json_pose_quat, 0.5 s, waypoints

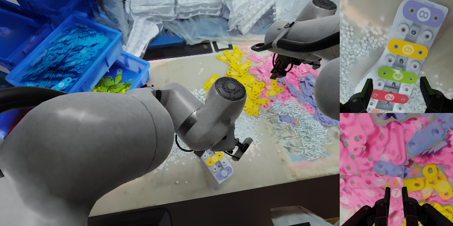R 643 -536 23, 0 0 -100, -91 41 0, 25. L 373 -170 56, -3 0 -100, -68 74 2, 82. Camera 154 -2 790, 44 -7 -90, -16 -99 0
{"right": {"position": [0.643, -0.536, 0.023], "rotation": [0.000, 0.541, -0.841, 0.001], "gripper": 0.025}, "left": {"position": [0.373, -0.170, 0.056], "rotation": [0.015, 0.363, -0.932, -0.005], "gripper": 0.082}}

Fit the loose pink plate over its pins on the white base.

{"right": {"rotation": [0.000, 0.542, -0.840, 0.001], "gripper": 0.000}, "left": {"position": [0.372, -0.168, 0.057], "rotation": [0.014, 0.363, -0.932, -0.004]}}
